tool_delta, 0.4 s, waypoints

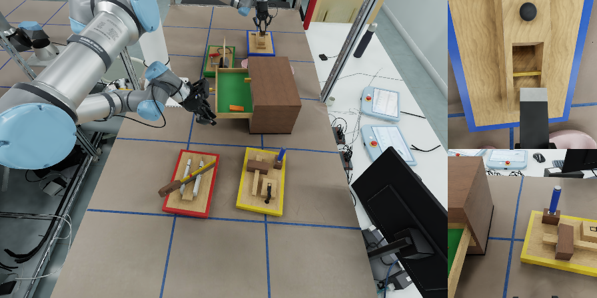R -36 730 662, 62 79 1, 1 0 -100, 37. L 284 840 1598, 12 87 -47, 99 -15 -3, 32. Camera 1006, 1 82 57, 100 -1 0

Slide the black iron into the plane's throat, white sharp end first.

R500500500500500500499 L504494502500500500468
